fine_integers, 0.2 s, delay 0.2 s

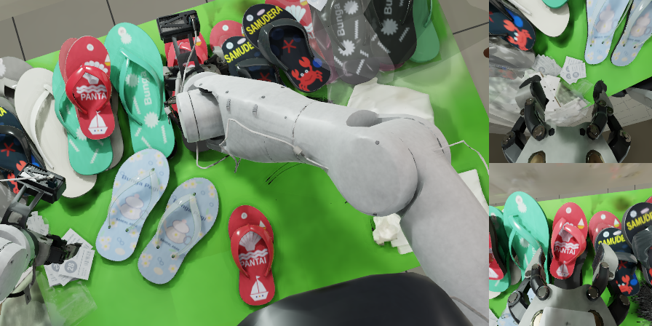R 587 28 89, 61 6 -79, 0 -100 -7, 95. L 337 339 139, 14 -10 -99, -60 -80 0, 88. Camera 217 28 1181, 15 -4 -99, -26 -96 0
58676,2832,8937,-29111,319,-9920,9531,33680,33880,13915,29260,-9659,2509,8818

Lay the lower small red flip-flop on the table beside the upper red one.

58429,2959,8784,-29112,306,-9863,9562,33689,33900,13920,29276,-9654,2522,8888
